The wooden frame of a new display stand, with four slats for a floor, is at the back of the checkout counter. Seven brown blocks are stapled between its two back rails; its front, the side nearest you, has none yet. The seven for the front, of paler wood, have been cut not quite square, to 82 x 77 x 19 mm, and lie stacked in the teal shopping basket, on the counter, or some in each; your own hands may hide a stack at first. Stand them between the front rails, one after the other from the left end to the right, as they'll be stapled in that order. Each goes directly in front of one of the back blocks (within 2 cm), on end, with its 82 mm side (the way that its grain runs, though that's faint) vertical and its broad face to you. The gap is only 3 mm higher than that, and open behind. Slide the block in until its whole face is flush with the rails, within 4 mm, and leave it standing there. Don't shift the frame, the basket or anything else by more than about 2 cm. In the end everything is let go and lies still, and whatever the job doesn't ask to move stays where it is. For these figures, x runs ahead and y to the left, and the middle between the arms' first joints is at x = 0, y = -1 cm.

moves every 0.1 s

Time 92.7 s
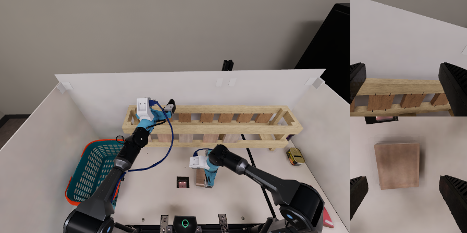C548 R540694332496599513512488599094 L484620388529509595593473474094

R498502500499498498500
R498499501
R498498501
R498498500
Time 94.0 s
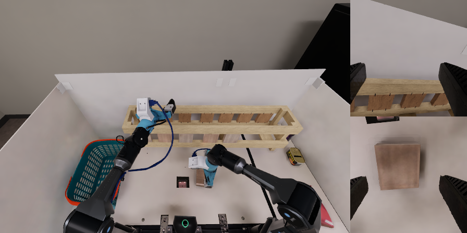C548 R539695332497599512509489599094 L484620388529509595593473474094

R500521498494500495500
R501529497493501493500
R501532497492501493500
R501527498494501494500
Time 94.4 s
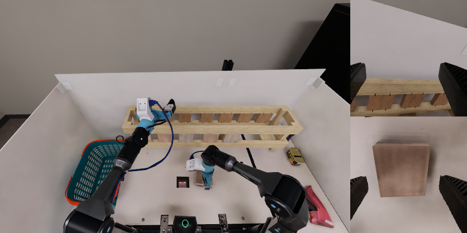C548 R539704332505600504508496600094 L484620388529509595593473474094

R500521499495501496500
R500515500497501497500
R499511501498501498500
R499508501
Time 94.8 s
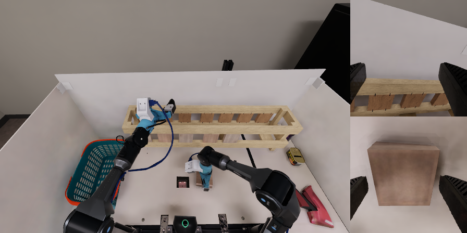C548 R540710331510600499508500600094 L484620388529509595593473474094

R499506501499502499500
R499504501
R499503501
R500502500500501500460
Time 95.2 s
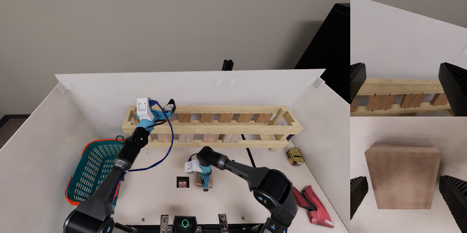C548 R540711331511599498508501600087 L484620388529509595593473474094

R500502500500501500460
R500502500500501500460
R500502500500501500460
R500501500500501500460
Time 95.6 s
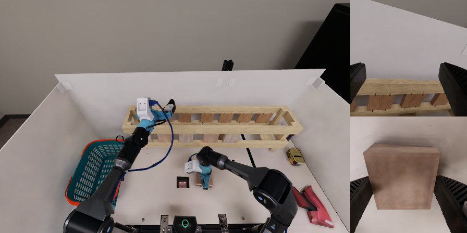C548 R540711331511599498508501600077 L484620388529509595593473474094

R500501500500501500460
R500491501503502503490
R500480503506502505490
R505475507510506508490
R511473512514509510490
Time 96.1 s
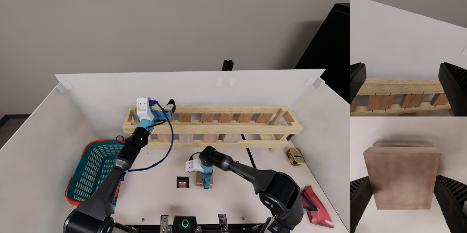C548 R540706332506600504511496599077 L484620388529509595593473474094

R518480517516513511490
R523486521517515511490
R525491523517517511490
R526493523517518511490
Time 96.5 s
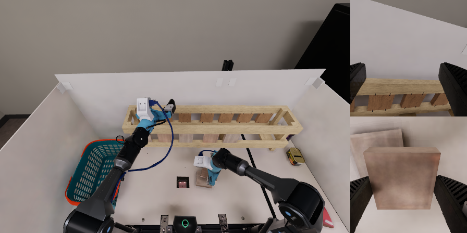C548 R548703337497598520528482594077 L484620388529509595593473474094

R526493523517518512490
R527492522517517512490
R527490521517517513490
R527488521517517513490
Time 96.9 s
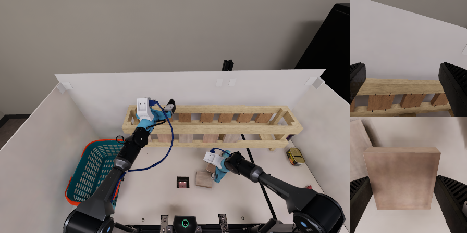C548 R557702343492593536548472583077 L484620388529509595593473474094

R528487520517517513490
R528485520518517513490
R530484519519516513490
R530482519519516513490
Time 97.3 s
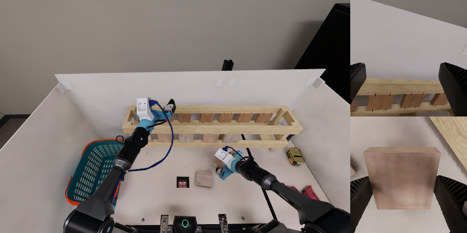C548 R566699348489586551565467569077 L484620388529509595593473474094

R531481518519515513490
R532480517519515513490
R532479514520515512490
R532478513520515513490
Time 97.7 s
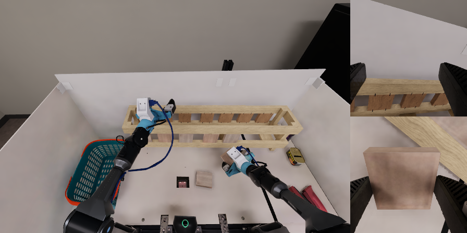C548 R578695353490572568581466548077 L484620388529509595593473474094

R531477511520515514490
R531476511520515514490
R531475509520514515490
R529475508519513515490
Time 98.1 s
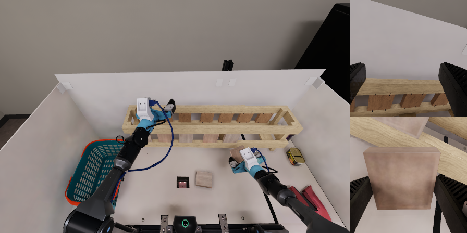C548 R590691355495558581592472526077 L484620388529509595593473474094

R527475506519513516490
R526474505519513516490
R528473503520513516490
R528472503520513516490
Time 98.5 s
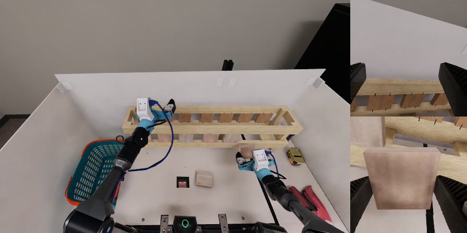C548 R599686357500543591599485507077 L484620388529509595593473474094

R527473505519511515490
R525476507517509513490
R517481506512506509490
R508487510508502505490
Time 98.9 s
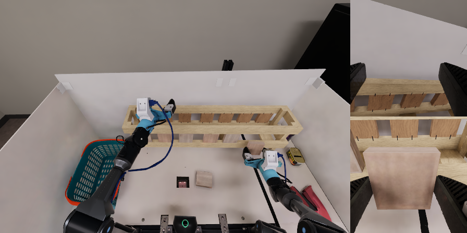C548 R607681359505530595600499495077 L484620388529509595593473474094

R503491513505500502490
R502490516504499501490
R502487516504499500490
R502487514505499500490
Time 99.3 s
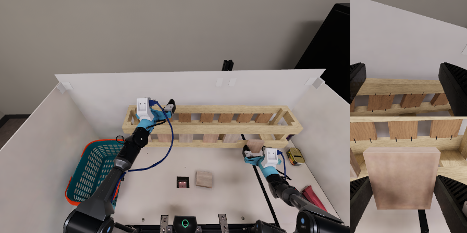C548 R608681362504530595600500496077 L484620388529509595593473474094

R501489511504499500490
R500491510504499500490
R499489511504499500490
R499489512504498500490
